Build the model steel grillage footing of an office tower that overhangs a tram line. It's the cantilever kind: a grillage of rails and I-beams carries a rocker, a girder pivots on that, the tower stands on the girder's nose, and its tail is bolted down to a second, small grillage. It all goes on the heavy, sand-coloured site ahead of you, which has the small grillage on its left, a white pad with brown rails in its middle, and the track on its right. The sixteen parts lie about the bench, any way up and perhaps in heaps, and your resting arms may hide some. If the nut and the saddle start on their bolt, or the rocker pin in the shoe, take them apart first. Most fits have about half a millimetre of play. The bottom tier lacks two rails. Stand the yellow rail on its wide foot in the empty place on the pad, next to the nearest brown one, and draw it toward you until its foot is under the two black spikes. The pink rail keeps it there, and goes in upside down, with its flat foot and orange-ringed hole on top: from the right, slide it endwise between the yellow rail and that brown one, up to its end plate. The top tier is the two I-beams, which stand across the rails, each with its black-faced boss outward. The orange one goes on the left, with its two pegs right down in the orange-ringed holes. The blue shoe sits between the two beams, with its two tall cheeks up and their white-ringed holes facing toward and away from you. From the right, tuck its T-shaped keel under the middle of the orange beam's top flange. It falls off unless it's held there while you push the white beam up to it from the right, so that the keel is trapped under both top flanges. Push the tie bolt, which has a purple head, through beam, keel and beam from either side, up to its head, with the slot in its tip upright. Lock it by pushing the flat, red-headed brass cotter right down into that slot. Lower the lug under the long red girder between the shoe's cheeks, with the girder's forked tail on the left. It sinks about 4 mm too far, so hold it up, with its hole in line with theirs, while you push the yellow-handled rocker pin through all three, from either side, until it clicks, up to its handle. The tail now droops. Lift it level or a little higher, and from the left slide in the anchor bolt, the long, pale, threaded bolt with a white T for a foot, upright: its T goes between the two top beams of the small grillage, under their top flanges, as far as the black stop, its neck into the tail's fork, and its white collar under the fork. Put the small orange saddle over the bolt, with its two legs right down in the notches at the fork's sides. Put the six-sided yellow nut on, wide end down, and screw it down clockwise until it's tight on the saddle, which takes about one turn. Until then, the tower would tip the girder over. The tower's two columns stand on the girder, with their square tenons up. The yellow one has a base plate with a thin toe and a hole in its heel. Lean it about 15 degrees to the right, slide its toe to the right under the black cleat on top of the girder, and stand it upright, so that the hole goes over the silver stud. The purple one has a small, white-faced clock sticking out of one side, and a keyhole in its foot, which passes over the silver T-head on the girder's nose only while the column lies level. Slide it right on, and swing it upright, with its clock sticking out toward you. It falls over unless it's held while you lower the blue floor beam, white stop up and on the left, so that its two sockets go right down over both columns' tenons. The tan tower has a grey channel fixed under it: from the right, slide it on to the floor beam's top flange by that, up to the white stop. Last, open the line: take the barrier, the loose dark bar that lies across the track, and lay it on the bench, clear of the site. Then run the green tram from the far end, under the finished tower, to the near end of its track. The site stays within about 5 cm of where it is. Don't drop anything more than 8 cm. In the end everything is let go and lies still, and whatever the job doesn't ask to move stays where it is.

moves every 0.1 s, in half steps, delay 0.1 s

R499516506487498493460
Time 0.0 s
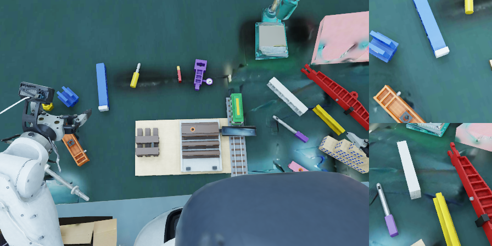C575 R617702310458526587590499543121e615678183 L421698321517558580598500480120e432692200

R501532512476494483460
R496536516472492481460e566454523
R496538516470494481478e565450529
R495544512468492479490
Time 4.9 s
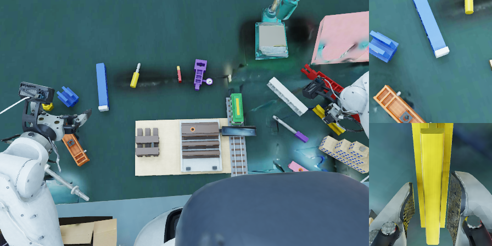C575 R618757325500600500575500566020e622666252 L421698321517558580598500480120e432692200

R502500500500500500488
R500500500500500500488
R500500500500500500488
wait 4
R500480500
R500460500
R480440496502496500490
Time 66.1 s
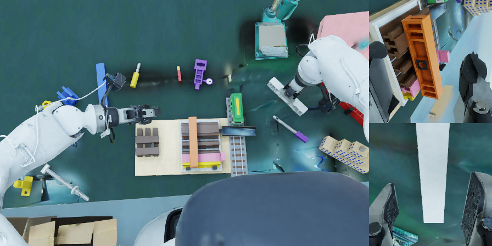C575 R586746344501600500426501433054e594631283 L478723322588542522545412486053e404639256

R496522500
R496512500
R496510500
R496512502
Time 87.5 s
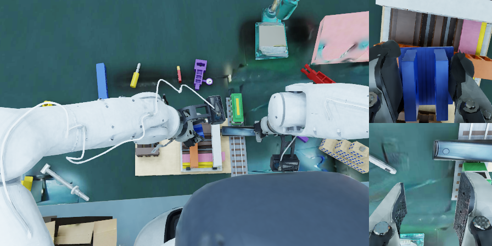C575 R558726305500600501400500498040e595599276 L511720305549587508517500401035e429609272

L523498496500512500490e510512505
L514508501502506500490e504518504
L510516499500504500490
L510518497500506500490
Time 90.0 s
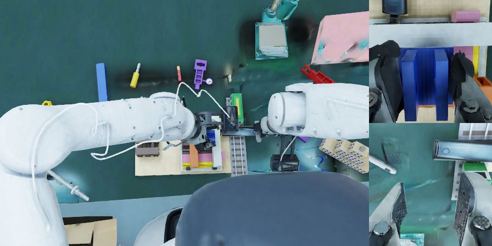C575 R558726305500600501400500498040e595599276 L519727302550587501503500400035e436616276

L500508502
hold
hold
hold
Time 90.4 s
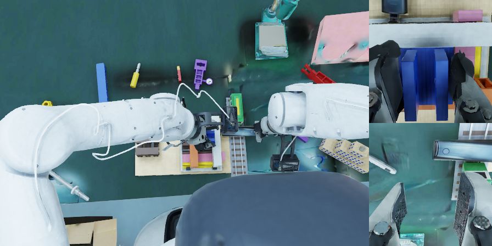C575 R558726305500600501400500498040e595599276 L519728303550587501503500400035e437618276

hold
L500508500
L500516500
L500522498
L500522500
L500514500
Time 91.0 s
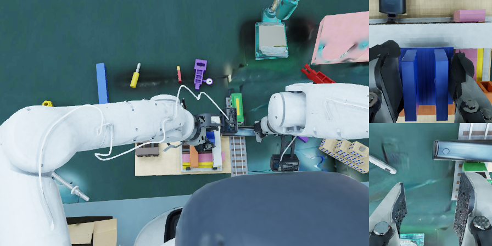C575 R558726305500600501400500498040e595599276 L519731303550587501503500400035e437619276

L500508502
L500506502
L500506500
hold
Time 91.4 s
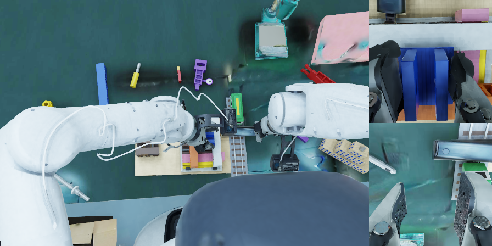C575 R558726305500600501400500498040e595599276 L519733303550587501503500400035e438621276

L496500502
L490500501
L486498501
L488498499
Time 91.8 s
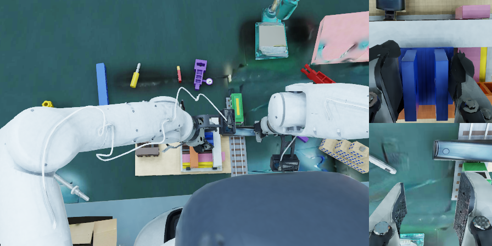C575 R558726305500600501400500498040e595599276 L518733303550587501503500400035e437621276

L490498501
L490498501
L494498501
hold
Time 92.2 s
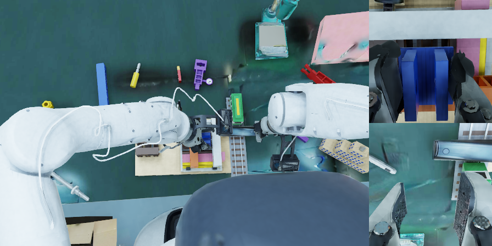C575 R558726305500600501400500498040e596599276 L516734302550587501503500400035e436621276

hold
hold
R488508499498500516460
R476516497499500532460
R478520496498502536475
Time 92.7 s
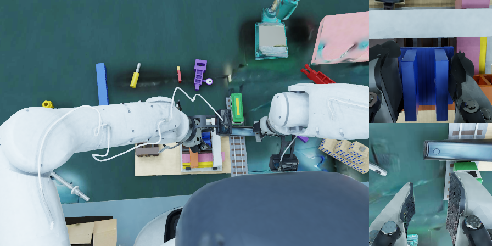C575 R554728305488599501401488497007e600601276 L516733302550587501503500400035e436621276

R476522497498502538494
R476522497498502538500
R478522496498502536500
R478522496498502536500
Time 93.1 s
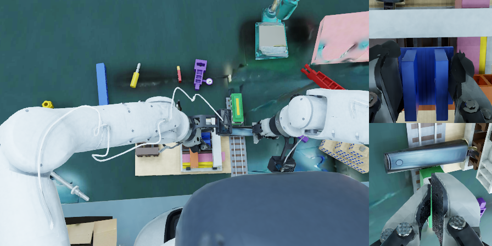C575 R549731305463593500407463497000e608608274 L516733302550587501503500400035e436620276

R478524498498502536500e539562490
R476524497498500538500e535566492
R474522497496500538500
R476524495496502536500
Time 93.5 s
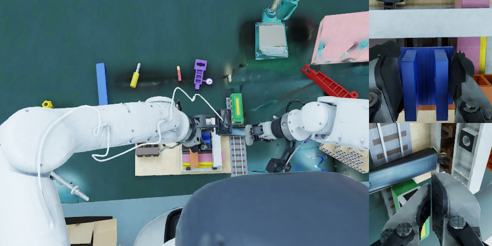C575 R543735304439579499421439497000e615620273 L516733302550587501503500400035e436620276

R474522497498502536500
R474524495498500536500
R474524497498500536500
R488520497498502520500
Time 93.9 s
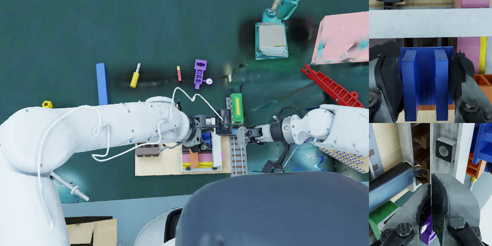C575 R536738304419559498441419497000e616632273 L516733302550587501503500400035e436620276

R488518497497502508500e498534496
R480510502499500508500
R482510500499500508500
R486508499
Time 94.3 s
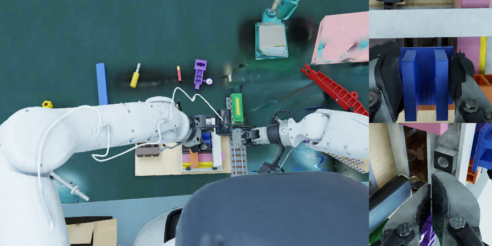C575 R533741303414552498448414499000e615640272 L516733302550587501503500400035e436620276

R486508501502500504500
R486506503501500506500
R486508501499500506500
R488508501
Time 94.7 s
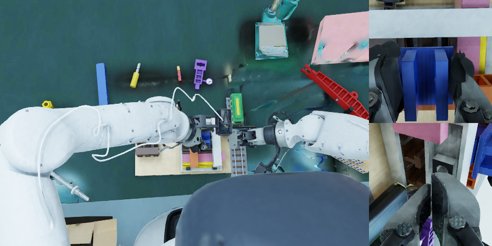C575 R530742303413549498451413499000e613643273 L516733302550587501503500400035e436620276

R494504499
hold
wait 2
R492498501
R486498501
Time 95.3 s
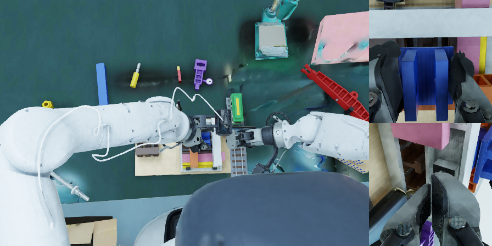C575 R529743303412548498452412499000e612644273 L516733302550587501503500400035e436620276

R480498500
R480500500500500502500
R488500499
R492502499
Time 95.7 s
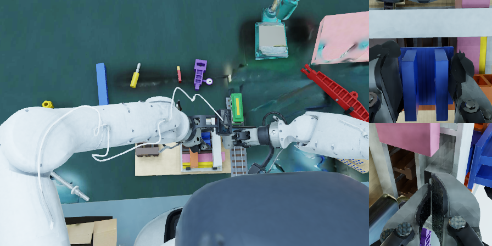C575 R526743303412547498453412499000e610645274 L516733302550587501503500400035e436620276

R490500501
R488500501
R488500501
R488500501
